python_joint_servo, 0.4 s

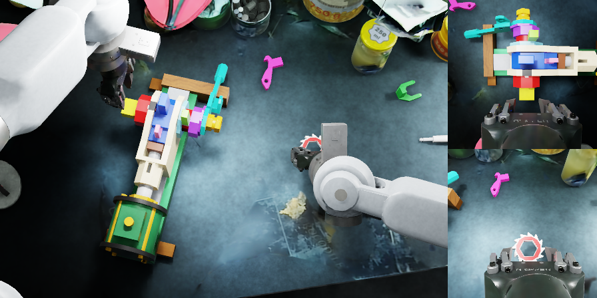R joints -36 36 -35 117 106 -14 72, 433 -234 56, 48 -11 -87, -22 -98 0, 59. L joints -33 -71 96 -64 -31 11 69, 579 104 177, -3 -1 -100, -89 45 2, 43. Camera 91 33 1278, 30 -7 -95, -23 -97 0
right.servo_j([-0.635, 0.621, -0.614, 2.034, 1.851, -0.245, 1.251])
right.gripper.move(0.059)
left.servo_j([-0.582, -1.248, 1.675, -1.109, -0.539, 0.199, 1.198])
left.gripper.move(0.043)

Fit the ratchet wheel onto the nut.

right.servo_j([-0.645, 0.586, -0.582, 2.058, 1.881, -0.198, 1.175])
right.gripper.move(0.017)
